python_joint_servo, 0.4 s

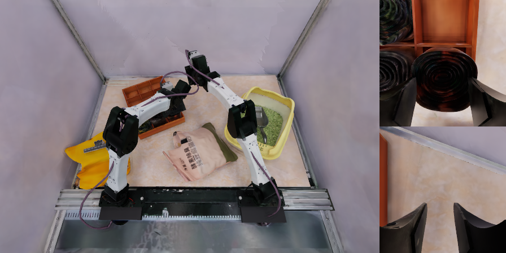R joints 26 147 137 -23 5 1, 620 -20 131, 78 30 -55, 36 -93 1, 39. L joints -34 122 97 -43 -31 -52, 434 95 81, 56 26 -79, 41 -91 -1, 66. Camera -117 -26 874, 50 3 -87, 0 -100 -4
right.servo_j([0.448, 2.560, 2.388, -0.403, 0.093, 0.015])
right.gripper.move(0.039)
left.servo_j([-0.593, 2.134, 1.695, -0.751, -0.549, -0.908])
left.gripper.move(0.066)

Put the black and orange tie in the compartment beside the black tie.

left.servo_j([-0.594, 2.159, 1.697, -0.745, -0.544, -0.910])
left.gripper.move(0.024)
